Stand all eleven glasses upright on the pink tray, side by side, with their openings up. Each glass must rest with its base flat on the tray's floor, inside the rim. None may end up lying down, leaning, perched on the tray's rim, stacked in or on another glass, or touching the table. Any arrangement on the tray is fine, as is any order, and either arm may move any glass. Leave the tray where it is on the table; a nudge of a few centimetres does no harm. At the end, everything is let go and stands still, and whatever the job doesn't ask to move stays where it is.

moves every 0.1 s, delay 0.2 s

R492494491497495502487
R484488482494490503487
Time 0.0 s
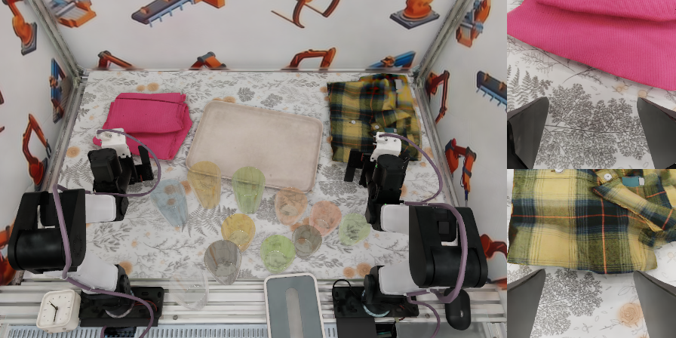C560 R587724386517539590599491485096 L418730384487545588599502514096

R477481474492485504478
R474480471491482504486
R472486469487481504479
R472487469485481503486
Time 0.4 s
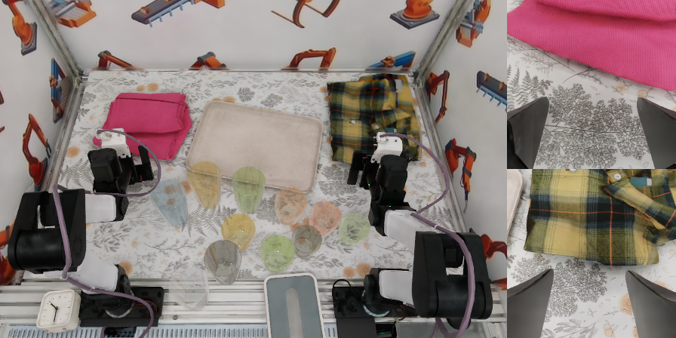C560 R583719382509541591600493493075 L418730384487545588599502514096

R472484469485481503478
R472482467486481503486
R472482465486481502479
R471482464486480502486
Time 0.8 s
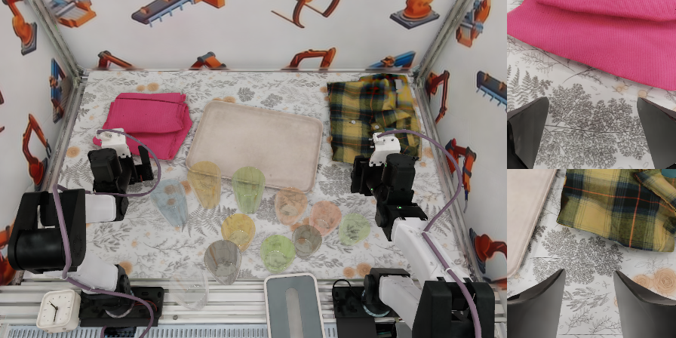C560 R576714374493551586599496510048 L418730384487545588599502514096

R470480464487480502491
R471479463487480502500
R472480464488481501500
R475482467490483501500
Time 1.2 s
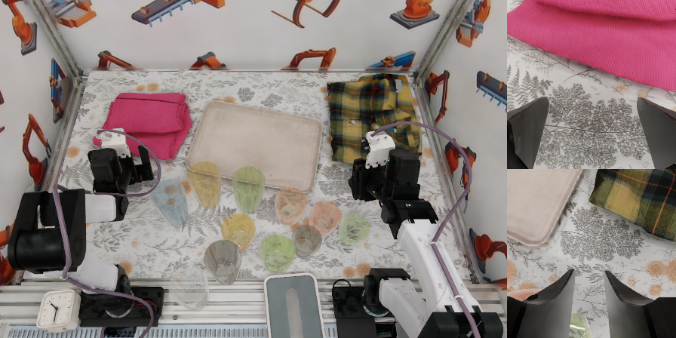C560 R569709365479560577596500526031 L418730384487545588599502514096

R479485470492486500500
R486489477494490501500
R488491481496491501500
R489492484497492501500
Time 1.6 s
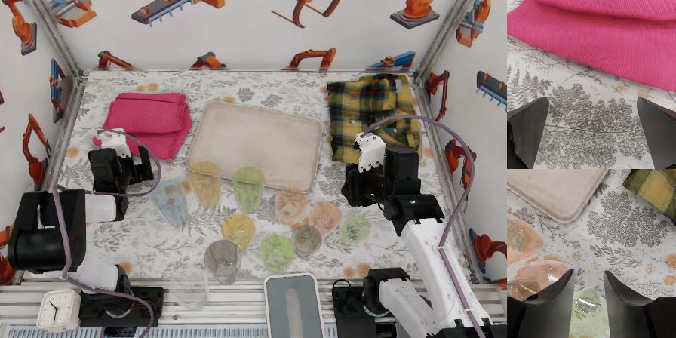C560 R562705358469567568592503539031 L418730384487545588599502514096

R488491486498492501500
R488489488499492501500
R489488489500493501500
R489488490500493501500
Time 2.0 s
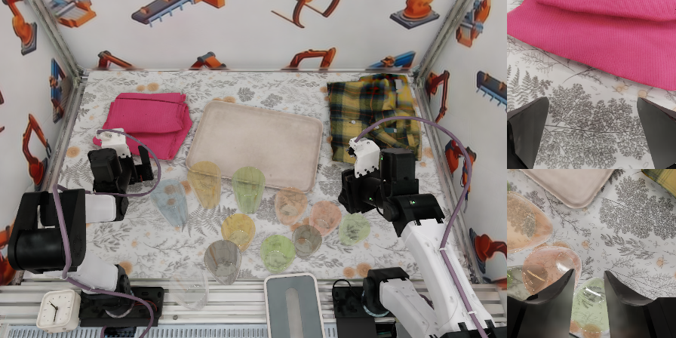C560 R560706353465571561589506545031 L418730384487545588599502514096

R490488490500494501500
R491488492501495501500
R493488494501496501500
R495488496502497501500
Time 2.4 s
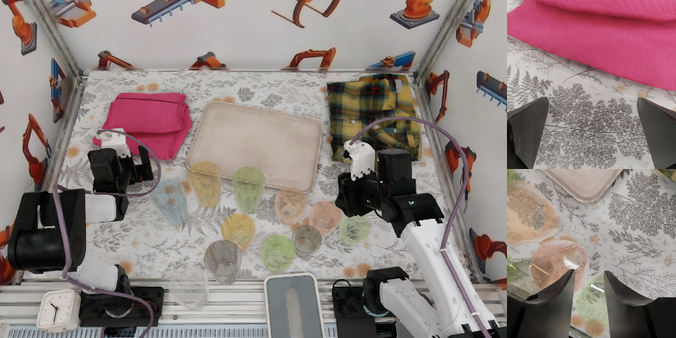C560 R557706351462573557587507548031 L418730384487545588599502514096

R497488497502498501500
R497488498502498501500
R497487498502498501500
R497487499502498501500
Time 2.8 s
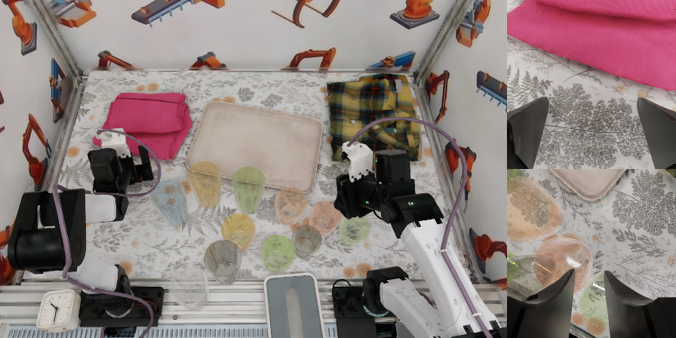C560 R557707350462573556587507550031 L418730384487545588599502514096

R497489499503498501500
R498495498
R498499498
hold
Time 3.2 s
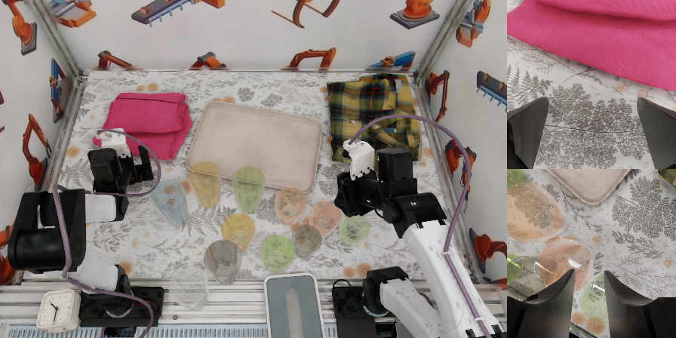C560 R556703350461572558586506550031 L418730384487545588599502514096

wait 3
R498516503
R495530505
R495535505
R497537506
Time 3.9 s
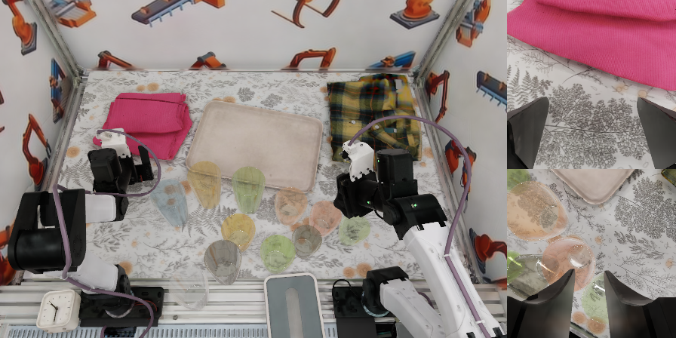C560 R555704349460571557585506552031 L418730384487545588599502514096

R499531510502503501500
R500523511502504501495
R500514509502504501495
R500506508502504501500
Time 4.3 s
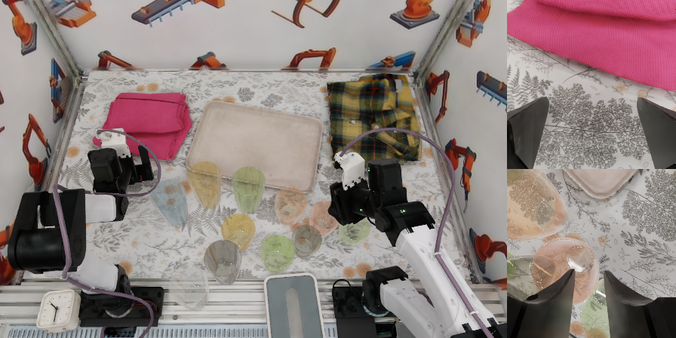C560 R554714349458572555584507554030 L418730384487545588599502514096

R501506506501504501500
R502507504500504500500
R502508503500504500500
R503507502500503500494
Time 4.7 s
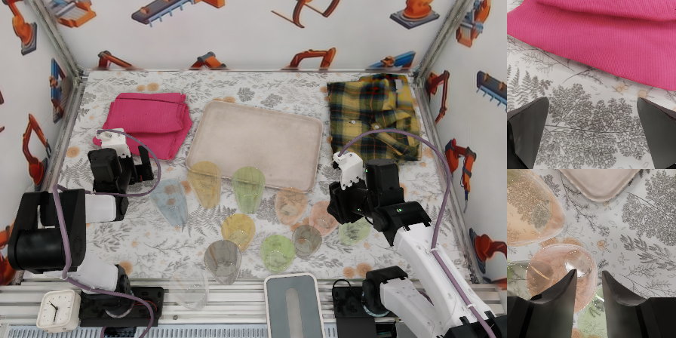C560 R553715350458571556584507554027 L418730384487545588599502514096

R503504501500503500494
R503501502500502499476
R502500502500502499479
R502500501500501499492
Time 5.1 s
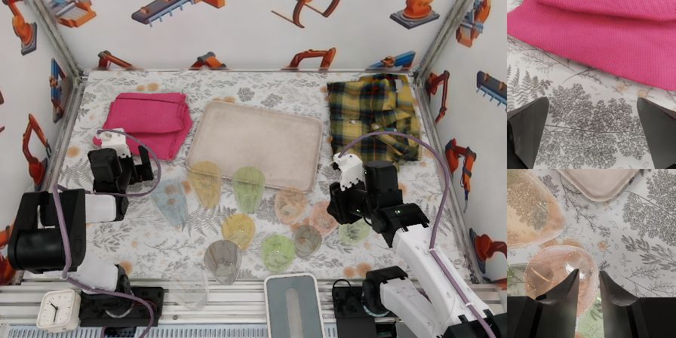C560 R553717350458571557585508553015 L418730384487545588599502514096

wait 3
R500493500
R500487500
R500471500
R500455500
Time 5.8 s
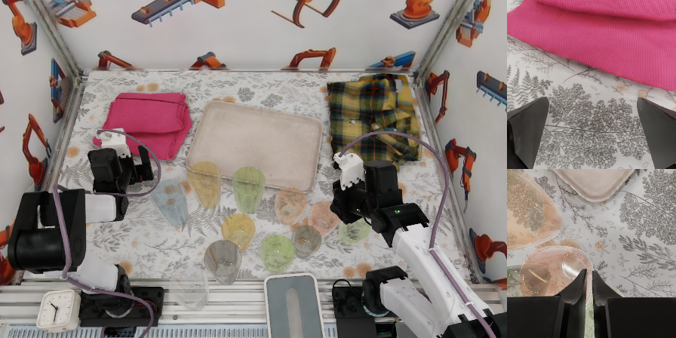C560 R554717351459571557585507552005 L418730384487545588599502514096

R500460500
R501478497
R502497491496499499497
R502500492496499499497
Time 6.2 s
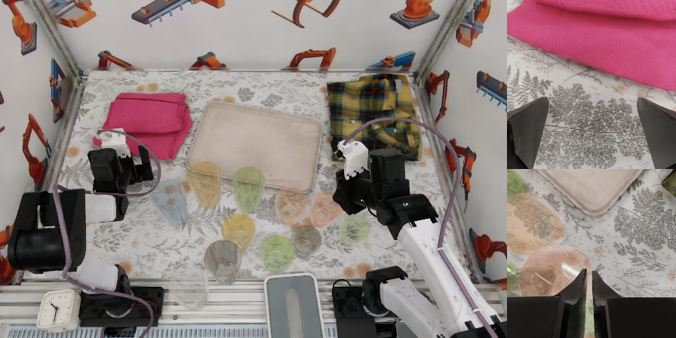C560 R554706353459569560586506551005 L418730384487545588599502514096

R501498495
R500496496
R500495498
R500494500
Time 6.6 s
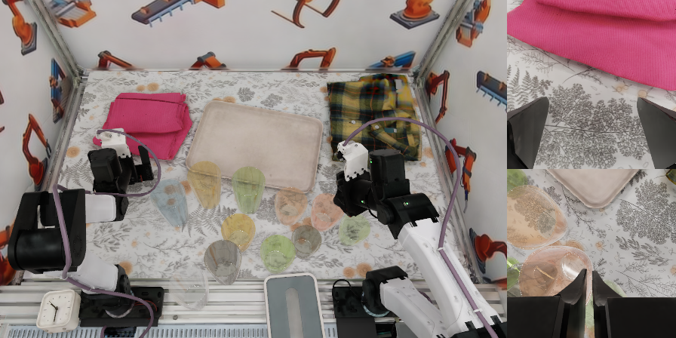C560 R554707351460572557586507551005 L418730384487545588599502514096

R499495501
R499497501
hold
hold
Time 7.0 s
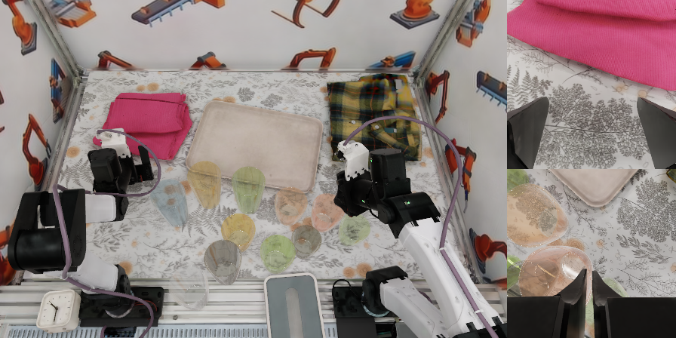C560 R554706351460572557586507551005 L418730384487545588599502514096

R498499500
R498499500
hold
hold
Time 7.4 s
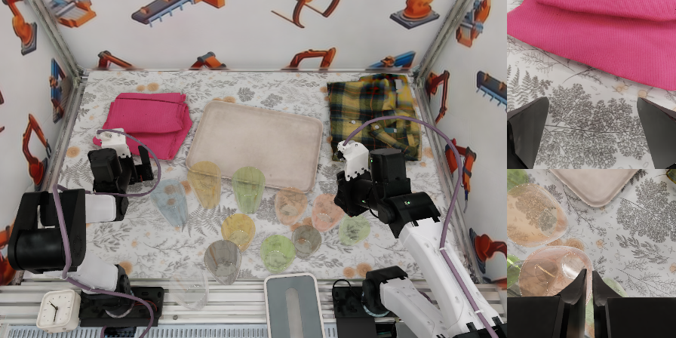C560 R554706351460572557585507552005 L418730384487545588599502514096

R504495514500501501497
R508490527
R509488540501502501497
R506492544
R498497545502500500497
R493496547504501501497
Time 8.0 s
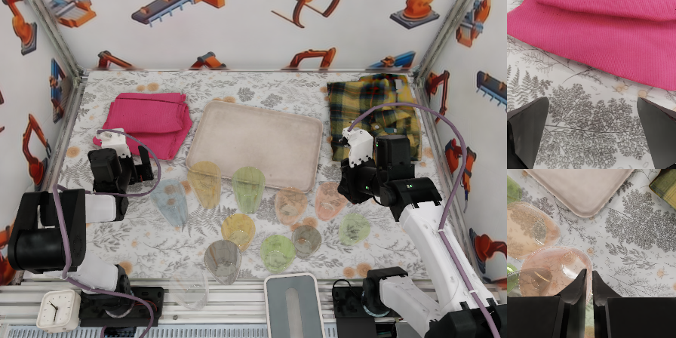C560 R557703359461573556587508549005 L418730384487545588599502514096

R488498549504502501497
R485501550504503501497
R482501549504504501497
R482501550504505500497
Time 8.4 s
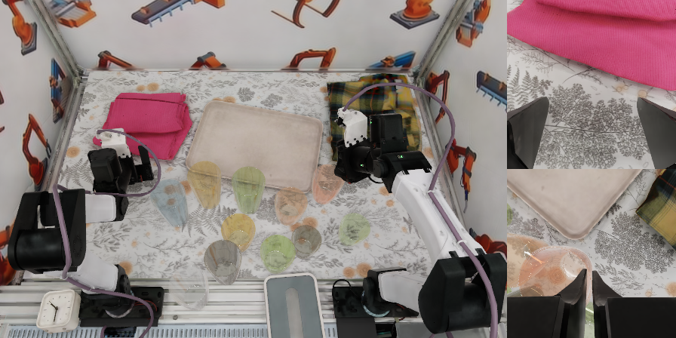C560 R556704370461574555587508549005 L418730384487545588599502514096

R483500550504507500497
R483500551503507500497
R484501550503508500497
R484502549502508500497
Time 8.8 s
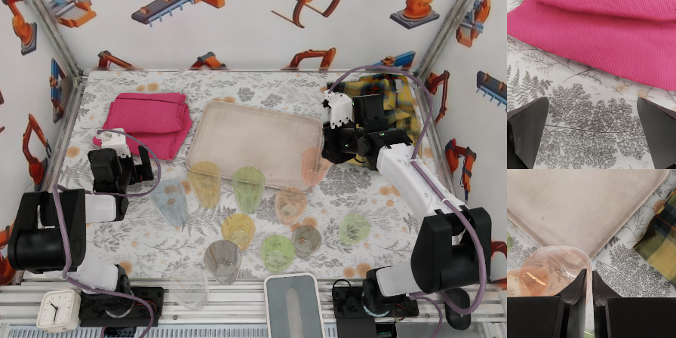C560 R549705385460573556586508550005 L418730384487545588599502514096

R483503547502508500497
R482503547502507500497
R482503547502507499497
R483504547501507499497
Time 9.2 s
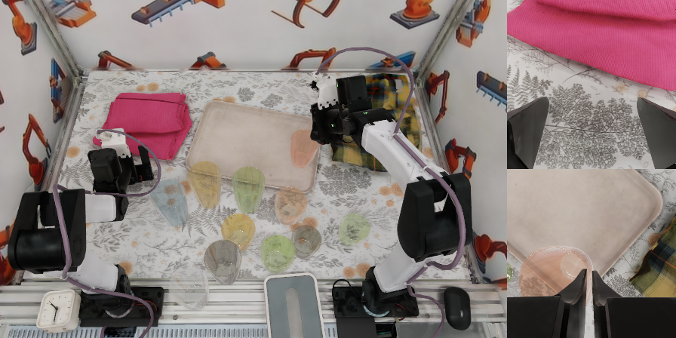C560 R543705399461572557587509548005 L418730384487545588599502514096

R483505545501508499497
R484508543499508499497
R485512540498508499497
R487514539497507499497
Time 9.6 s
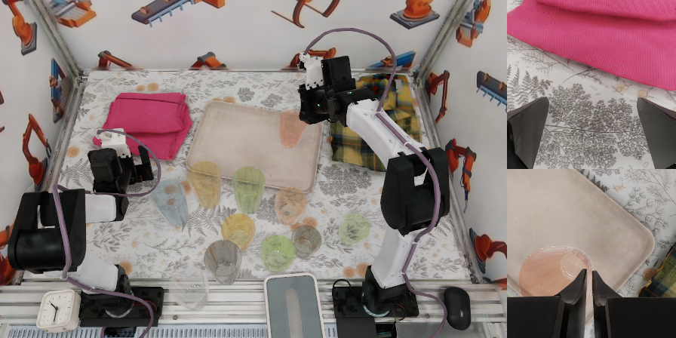C560 R536703414462570561588507547005 L418730384487545588599502514096

R493516524496507498497
R495519521495506498497
R495520518495506498497
R493521521496506498497
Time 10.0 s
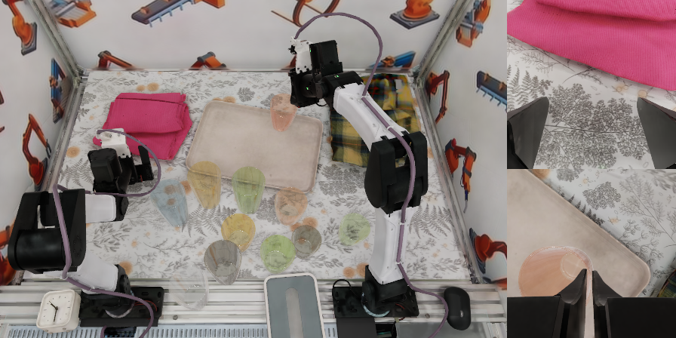C560 R531703427463569563589507545005 L418730384487545588599502514096

R495521514495506498497
R498525506495505498497
R500527501496505498497
R501528500496505498497
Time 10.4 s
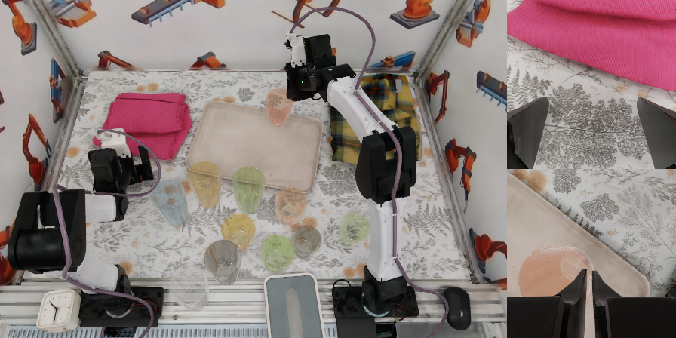C560 R529704433464569563590508544005 L418730384487545588599502514096

R501530500496505498497
R501532501497504498497
R501534501497504498497
R500535502497504498497
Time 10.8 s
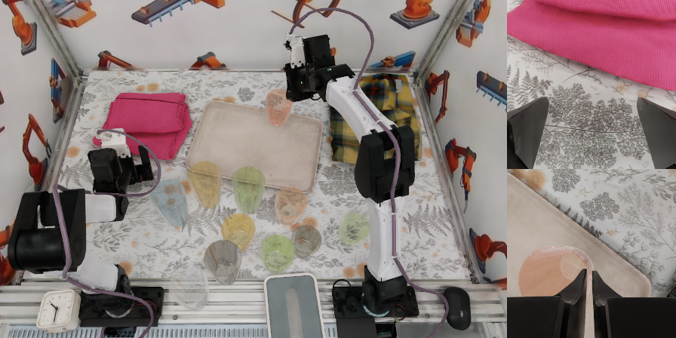C560 R529706433464570562590508543005 L418730384487545588599502514096

R500533503497504498497
R500529503498504498497
R501526501498504498497
R501524501498504498497
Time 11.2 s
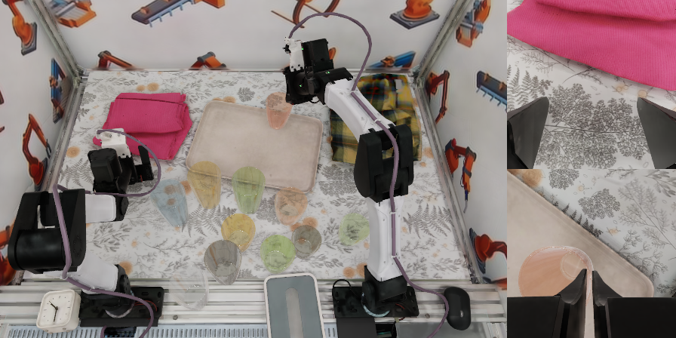C560 R529709433464570562590508543005 L418730384487545588599502514096

R501522501498504498497
R501521501498504498497
R501521501498504498497
R500520500498504499497
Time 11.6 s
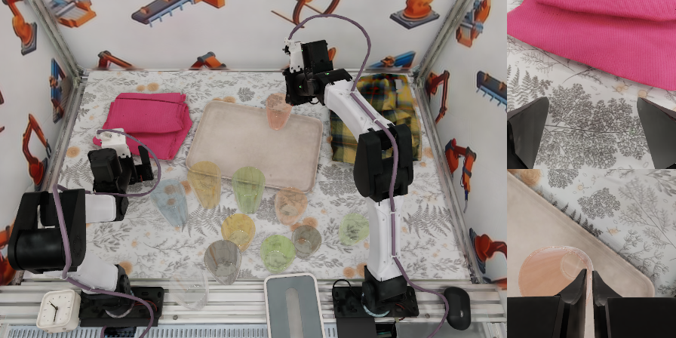C560 R529710433465570562590508543005 L418730384487545588599502514096

R500515500498503499497
R501507501
R501499502
R501497501
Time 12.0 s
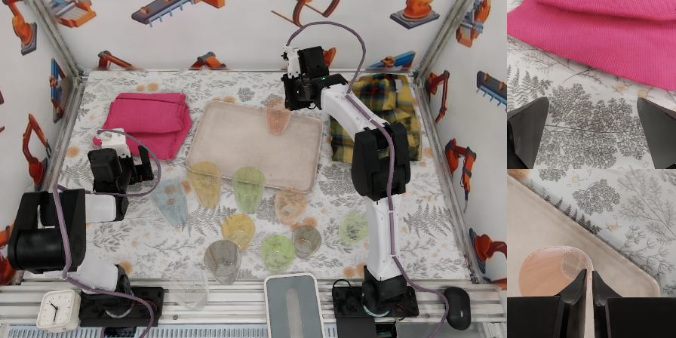C560 R529716433468572561591507540005 L418730384487545588599502514096

R500498500
R500498500
R500498500
R500498500
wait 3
R500498500
R500498500500500500516 L507491497499505499487
R500498500500500500516 L515482494498509499487
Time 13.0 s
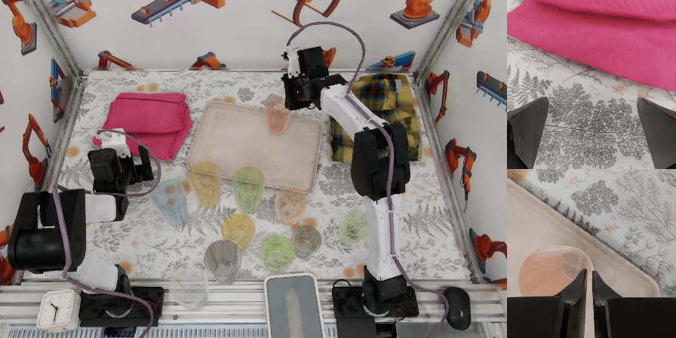C560 R529716433468572561592507539005 L418730384487545588599502514096

R501486498500500500513 L521473492497513499478
R502473496 L525466493497516499486
R502457494 L528468493496517499479
R503444491 L531472490494518500486
